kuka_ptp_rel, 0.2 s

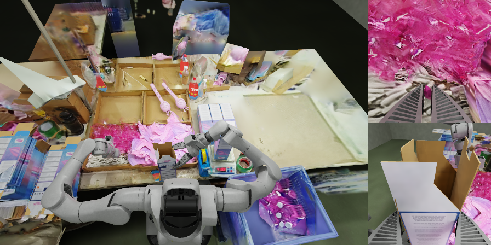R joints -39 -54 -22 -142 41 -53 69, 268 51 278, -24 78 -58, 96 29 0, 106. L joints 103 79 -27 -110 -121 62 44, 395 445 34, 29 3 -96, 9 -100 0, 15. Camera -173 9 1280, 56 -2 -82, 0 -100 3

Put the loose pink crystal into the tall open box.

R: GRIP(97.7)
L: PTP_REL {A1 -0.24, A2 -0.05, A3 0.10, A4 0.14, A5 -0.09, A6 0.03, A7 0.23}
L: GRIP(6.1)
